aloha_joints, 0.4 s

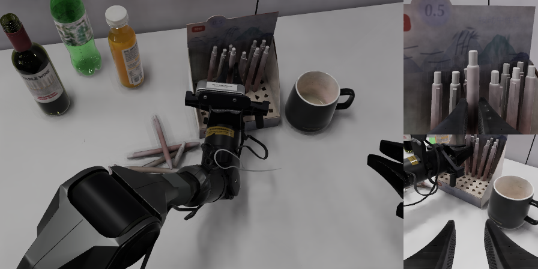R joints -41 70 -13 -96 -65 40, 244 -259 169, 74 57 -36, 61 -79 -1, 25. L joints -52 143 -86 -41 -63 26, 473 -77 112, 96 -27 3, -27 -96 -3, 9. Camera 13 38 697, 49 -7 -87, -13 -99 0
[-0.911, 2.500, -1.502, -0.714, -1.097, 0.453, 0.09, -0.714, 1.223, -0.222, -1.673, -1.137, 0.702, 0.25]

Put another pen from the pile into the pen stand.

[-0.909, 2.545, -1.514, -0.699, -1.121, 0.430, 0.22, -0.714, 1.223, -0.222, -1.673, -1.137, 0.702, 0.25]
